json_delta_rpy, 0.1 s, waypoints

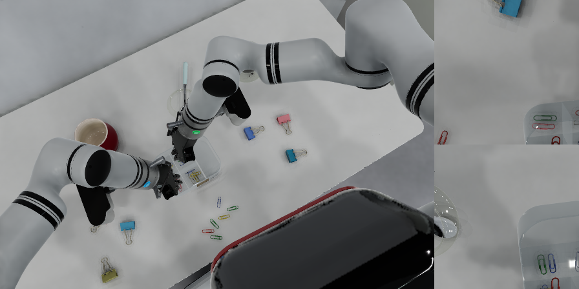R 365 0 62, 6 34 -94, -98 17 0, 8. L 312 35 62, -6 -34 -94, 98 -18 0, 8. Camera 124 46 806, 27 -18 -95, -55 -83 0

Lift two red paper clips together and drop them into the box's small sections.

{"right": {"position": {"x": -1.1, "y": 1.4, "z": 2.2}, "rotation": {"roll": 0.0, "pitch": 0.0, "yaw": -0.1}, "grip": 0.29}, "left": {"position": {"x": 1.0, "y": 0.0, "z": 2.1}, "rotation": {"roll": -0.2, "pitch": 0.0, "yaw": 0.1}, "grip": 0.31}}
